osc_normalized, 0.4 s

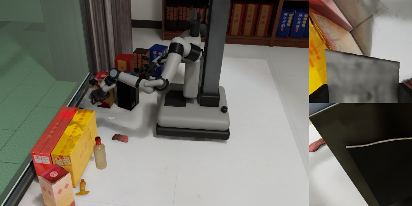R 395 -258 224, 58 77 -27, 70 -64 -31, 90. L 610 272 309, 46 -17 -87, -60 -79 -16, 53. Base. Camera 87 1803 1379, 9 -82 -56, -99 -10 0

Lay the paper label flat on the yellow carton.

[-0.011, 0.035, 0.071, 0.061, -0.081, 0.032, -0.99, 0.202, 0.391, 0.139, -0.145, -0.106, 0.753, -0.08, 0.000, 0.000, 0.000]
